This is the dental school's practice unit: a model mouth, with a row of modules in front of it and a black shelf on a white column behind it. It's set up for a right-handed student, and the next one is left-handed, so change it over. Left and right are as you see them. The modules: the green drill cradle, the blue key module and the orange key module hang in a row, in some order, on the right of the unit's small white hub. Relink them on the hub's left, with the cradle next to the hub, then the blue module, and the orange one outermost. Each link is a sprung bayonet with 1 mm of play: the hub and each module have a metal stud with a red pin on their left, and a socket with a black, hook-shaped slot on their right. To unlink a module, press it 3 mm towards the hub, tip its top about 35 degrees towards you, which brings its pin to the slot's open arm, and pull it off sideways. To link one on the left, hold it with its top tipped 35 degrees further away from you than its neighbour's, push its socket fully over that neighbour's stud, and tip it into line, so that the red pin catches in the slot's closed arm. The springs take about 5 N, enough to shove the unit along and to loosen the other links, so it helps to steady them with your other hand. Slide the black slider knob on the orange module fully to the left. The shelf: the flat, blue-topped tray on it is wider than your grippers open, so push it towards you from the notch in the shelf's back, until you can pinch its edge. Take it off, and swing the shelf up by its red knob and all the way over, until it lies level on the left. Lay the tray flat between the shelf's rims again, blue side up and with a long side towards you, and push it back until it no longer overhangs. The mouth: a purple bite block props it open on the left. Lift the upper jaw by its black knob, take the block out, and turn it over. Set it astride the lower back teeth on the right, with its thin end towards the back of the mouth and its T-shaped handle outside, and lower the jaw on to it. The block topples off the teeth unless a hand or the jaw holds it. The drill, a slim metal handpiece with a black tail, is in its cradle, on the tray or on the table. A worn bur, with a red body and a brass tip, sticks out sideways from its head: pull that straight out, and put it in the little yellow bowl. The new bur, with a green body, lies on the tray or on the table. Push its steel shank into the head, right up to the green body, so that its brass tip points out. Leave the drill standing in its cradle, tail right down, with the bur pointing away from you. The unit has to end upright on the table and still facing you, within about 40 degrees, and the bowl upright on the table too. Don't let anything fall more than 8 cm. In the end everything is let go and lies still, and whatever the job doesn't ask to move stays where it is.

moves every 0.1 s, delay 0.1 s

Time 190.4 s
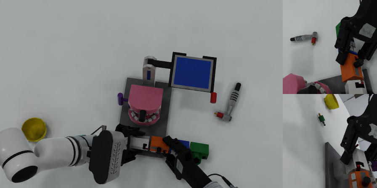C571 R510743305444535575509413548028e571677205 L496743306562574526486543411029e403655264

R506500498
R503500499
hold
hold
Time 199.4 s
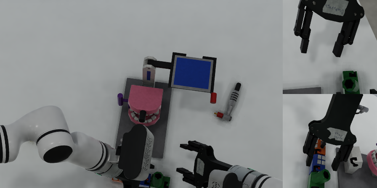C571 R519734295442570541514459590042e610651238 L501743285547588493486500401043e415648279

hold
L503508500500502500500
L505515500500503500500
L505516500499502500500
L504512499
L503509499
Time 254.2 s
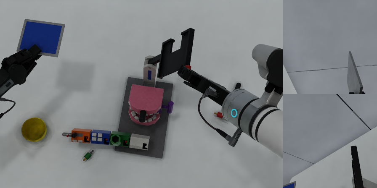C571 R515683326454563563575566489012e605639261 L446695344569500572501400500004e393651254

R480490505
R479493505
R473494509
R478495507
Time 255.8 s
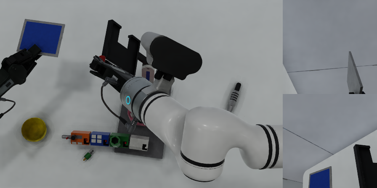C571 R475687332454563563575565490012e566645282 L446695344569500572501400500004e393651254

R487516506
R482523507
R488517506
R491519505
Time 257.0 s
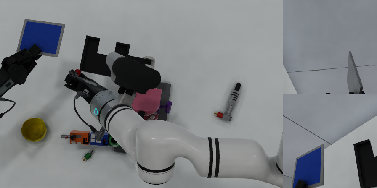C571 R462708334453562563575566490012e554653279 L446695344569500572501400500004e393651254

R502511503e498495503
R503509503e498493504
R503507503
R504507503
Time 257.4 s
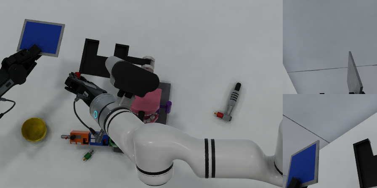C571 R461712334453562563575566490012e553653279 L446695344569500572501400500004e393651254

R504508504
R504508504
R504505504e498495503
R504502504e499494504
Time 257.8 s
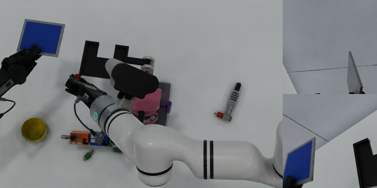C571 R461714334453562563574566490012e553653278 L446695344569500572501400500004e393651254

R504500504
R504500504
R504500504
R504500504
R504500503
R504500503
R503500503
R503500502
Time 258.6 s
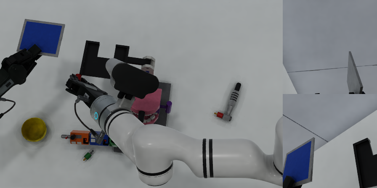C571 R461714334453563563575566490012e553652279 L446695344569500572501400500004e393651254

R502501502
R502501501
hold
hold
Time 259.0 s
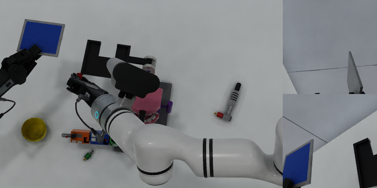C571 R462714334454562563575566489012e553652279 L446695344569500572501400500004e393651254

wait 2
R500499499500500500519
R499499499500500500519
R499499499500499500515
R497499498
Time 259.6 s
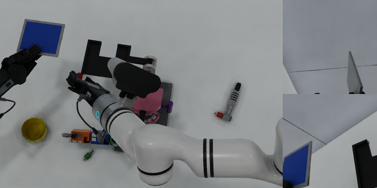C571 R463714335455563564575565489028e553652279 L446695344569500572501400500004e393651254

R504491490
R511484481
R521487480499496497500
R529493483499494493500e526479509
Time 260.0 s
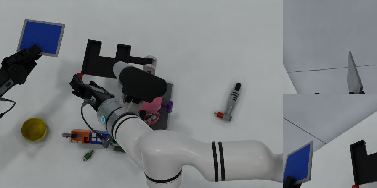C571 R466711330454563563576564491029e557650280 L446695344569500572501400500004e393651254

R534496486499493491500e527476509
R519497490499495494500
R519498491499495495500
R526498487499493492500
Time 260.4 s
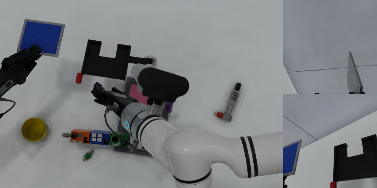C571 R478710326457569559583556496029e567643283 L446695344569500572501400500004e393652254

R534498487499492491500 Le499503495
R519498491499495495500 Le499503495
R520501494500495493500
R527503491500492489500
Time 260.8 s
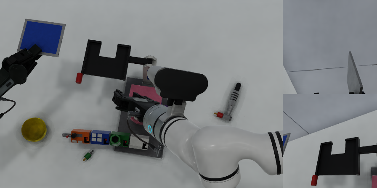C571 R489710323460574555589546503029e574636284 L446695344570500572501400500004e393652253

R526501494500494490500
R525502496501494489500 L513503495501500502498
R529505496502492485500 L524506490
R531507498501492484500 L532506486500501501498
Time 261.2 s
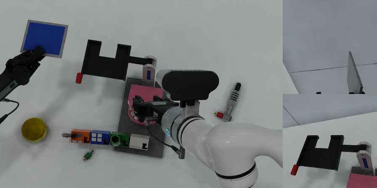C571 R501712321468579552595530512029e577629284 L450696343569501572503400498004e393652252

R525506499501493486500e502492500 L532507487500500502498
R518504501501495490500e502500499 L527505489
R518506501501496489500 L527507489499500500498
R520507502501494487500 L529509490500500502498
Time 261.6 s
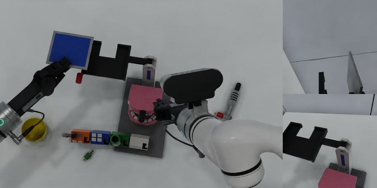C571 R511714321479583552597511522029e578625285 L462699338570503572506400498004e393654249

R516505502501495489500 L525506490
R518506503501495488500e497505500 L523509491500500500498
R522509504501493485500e497508500 L526515491500500502498
R514508500499497491500 L521510492e509510500
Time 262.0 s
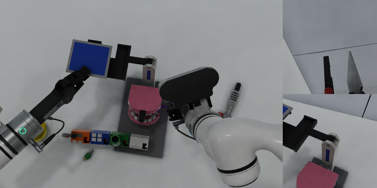C571 R520717323491584553595491530029e576624286 L472704335570505572509400498004e395658247

R515508501499496490500 L511509496
R522511503499492485500 L506514499
R528515503499491483500e500513498 L505511499
R528516503499491484500e504520496 L503502500
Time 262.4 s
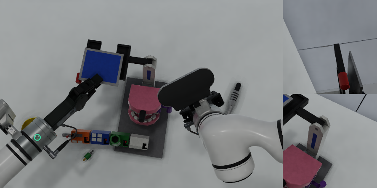C571 R529721325503585553588473539029e574625286 L476709333570506572510400499004e399662247

R527521501497491486500 L501498501
R526522503497490487500 L501498500
R517515501499494492500e507516494
R514516500499493494500e512522490
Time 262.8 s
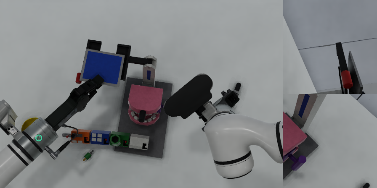C571 R540728327513584552575457550029e575631285 L476710333570506571510400499004e399663248

R513519499498492495500
R515519500498494495500
R512515501499494496500
R505509500499497498500e510518489
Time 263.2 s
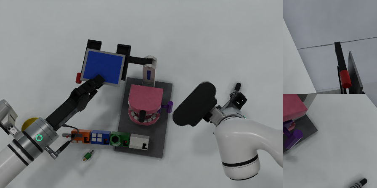C571 R547735328515584553566452558029e579637282 L477709333570506571510400498004e399663248

R504507499499497498500e511521487
R503507499499498499500
R504508499499498499500
R502507500500497499500e505512491
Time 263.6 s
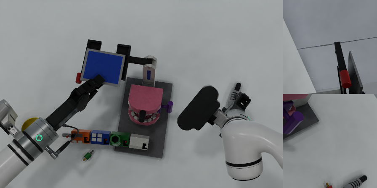C571 R550738328516584553561450561029e582642278 L477709333570506571510400498004e399663248

R503506500499497499500e506515489
R502506499499499499500
R502505501500499499500
R500505500
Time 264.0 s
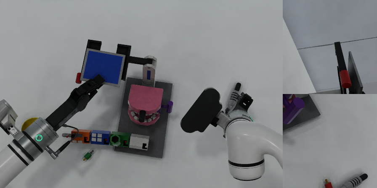C571 R552740328516583553557448564029e584645276 L477709333570506571510400498004e399663248

R500503499e503507494
R497501500e503506495
R496500499
R496500500
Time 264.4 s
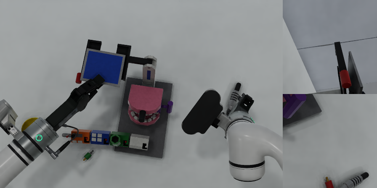C571 R553741328517583553557448564029e585647274 L477709333570506571510400498004e399663248

R497500500
R497500500
hold
hold
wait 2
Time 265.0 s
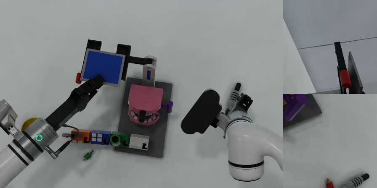C571 R552741328516583553557448564029e584647275 L477709333570506571510400498004e399663248

hold
R500500500497485491500 L500502500
R500500500493470482500 L499504499
R502499501492461475500 L500505499
R503498502492457472500e494489508 L501506499
R504499501491455471500e495491506 L503504499
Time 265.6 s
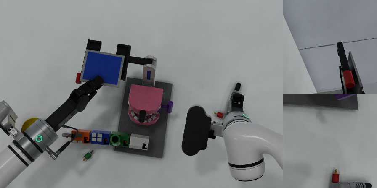C571 R551741328515584552506446584029e581641279 L476711333570506572510400499004e400664248

R503500501491457473500 L504502499500500499498
R503499502491456472500 L503501499500500497498
R504498503491455471500 L502502500500500495498
R503499502492462475500e499499500 L501503500500501495498
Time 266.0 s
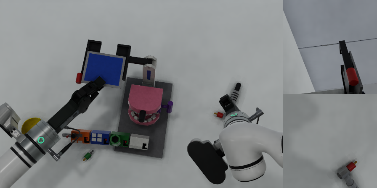C571 R551741327515584552432470567029e578636282 L477712333569504572506400499004e402665248

R503499502494469480500e503503498 L501502500499501495498
R502500501497484490500
R502500500500496498500
hold
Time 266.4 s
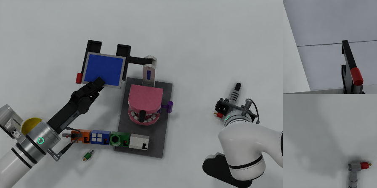C571 R551741328515584553408492539029e577636283 L477712333570501572501400500004e405667249

R502500500
R502500501
R502499501
R502499501
hold
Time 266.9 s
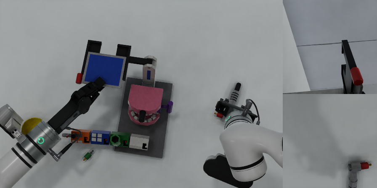C571 R551741328515584553408492539029e578636282 L477712333570500571501400500004e405667249

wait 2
R502508505 L500500500500500500514
R504516510500500499500 L500500500500500500512
R505522512 L500500500500500500509
R504522513e501526489
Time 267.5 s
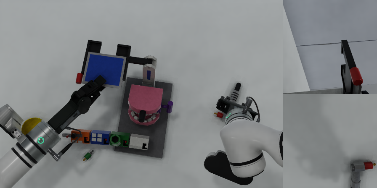C571 R553745331516583553408493539029e577639282 L477712333570500571501400500014e405667249

R504519511e504526487 L498501491
R503516508 L497501482
R500509505500500500489 L497501483494500501495
R500505503500500500489 L498500489488500503495
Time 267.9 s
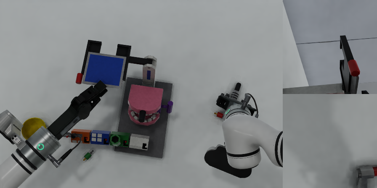C571 R554752335516583553408493539027e578647278 L477712329570501571501400501013e403666247

R499502501500500500475e506514489 L499498494485500504488
R499501499499500500480e508516487 L500497496484499504492
R499501498499502501485 L500498498491500502500
R498501499500500501485 L498498499
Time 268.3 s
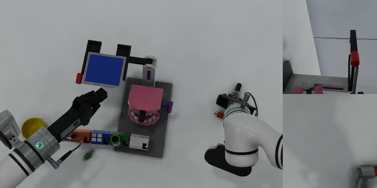C571 R554753336517583553408494539016e579650276 L478712326570517570504402520000e394659244

R499501499500500500485 L498501503
L500500506
L501501508
Re505512490 L501501508
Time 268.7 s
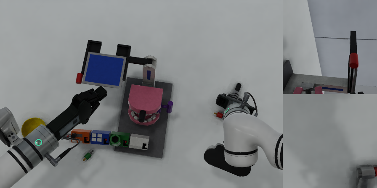C571 R554753336517583553408494539016e579651275 L478712328570518569504402521000e394658245

Re505513488 L502500509
L501499510
L501499510
L501500509
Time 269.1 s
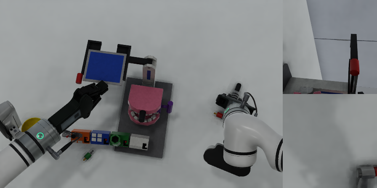C571 R554753336517583553408494539016e580653273 L479712331570518569504402521000e395658248

L501500506
Re503508492 L501500506
Re502508493 L500500506
L500500506
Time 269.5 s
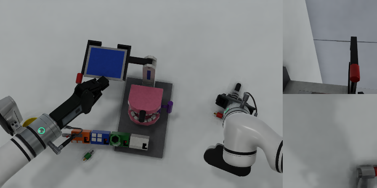C571 R554753336517583553408494539016e580655272 L479712333570518569504402521000e395658249

L500500506
L501499504
L500499502
hold
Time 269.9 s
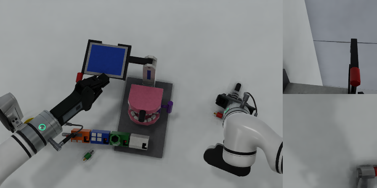C571 R554753336517583553408494539016e580655271 L479712335570518569504402521000e396658250

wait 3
R497488498499501502490 L498499493500500502514
R494476496498502504490 L496499484500500503505
R484472495497505508490 L494499481499501509500
R477476491496507512490 L494499483499502515500
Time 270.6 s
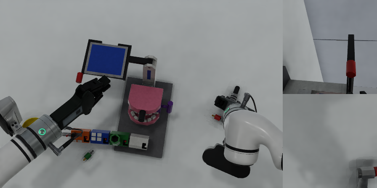C571 R552748332514586549410491542016e582653272 L479711331570521569509403521005e394657248

R482485495498505509490 L496496491500502510500
R485486496497506509490 L496498490499502510506
R480484490494508512490 L495499487500504516506
R484485496497505508490 L497496490500503510506
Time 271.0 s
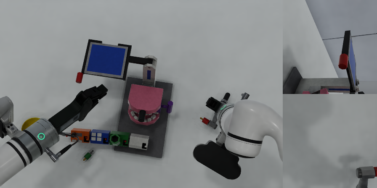C571 R543743326505591540416481552016e584650273 L478710327567534566528406520002e389653241

R485485497497506508490 L496498490499503510506
R480484491495509512490 L495499487499505515505
R474480490495511515490 L495494486499506516505
R477481489495511514490 L496496486498507516500e501502494
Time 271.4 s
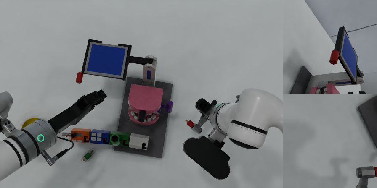C571 R534738321494594532426474562016e586649273 L477709323563548561546414519007e388653236

R478482490496511514490 L495496488498509516505
R478483491496511514490 L496495489498510515500
R479483490495511514490 L494494492498511515505
R479483491495511514490 L494494493497512515500
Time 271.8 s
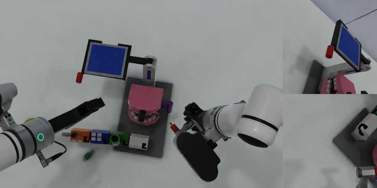C571 R523732314479594525444467576016e589650270 L475708317558563551566427516012e386649240

R480483492496511514490 L492494495497513515506
R480484492496512514490 L492494496497513514500e501468533
R479484491495511515490 L490496496496513514506e504471529
R478485492494511515490 L490495496496513513500
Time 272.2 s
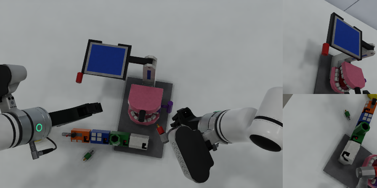C571 R514726308463591521465466587016e591653266 L473706314553577536581441506019e385636253

R478486494494511515490 L489494496496512513507
R478486495495510514490 L488495493496512513506
R478488497494511514490e502509488 L488496492496512513506
R477488499494511515490 L488496491496511513500
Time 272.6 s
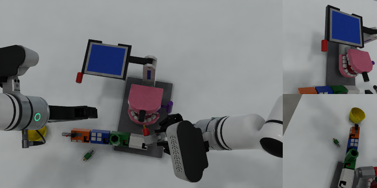C571 R504721303448584517485471595016e592657261 L469704310544587521590456494026e388626263

R478491502495510515490 L492497496498507508500
R478493503495510515490 L497499500500502503500
R477494507495510516490 L497501501
R478495509495510516490 L498501500
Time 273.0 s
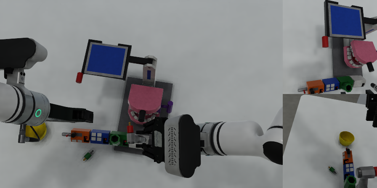C571 R494718302433572517504480598016e591662255 L468703309537591515593464488029e391622268

R489498509498507509490 L498501500
R491500507498505507490 L498501500
R489499508498505508490 L498501500
R490499508497506508490
